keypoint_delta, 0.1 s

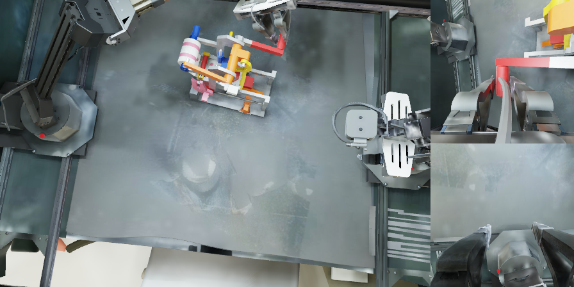R 309 679 130, -23 97 4, 8 -2 100, 50. L 161 735 391, 52 74 -43, -75 64 19, 18. Camera 919, 1 98 19, 100 -1 0

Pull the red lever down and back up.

R500500500501500505500500496 L497488501523483497495504504
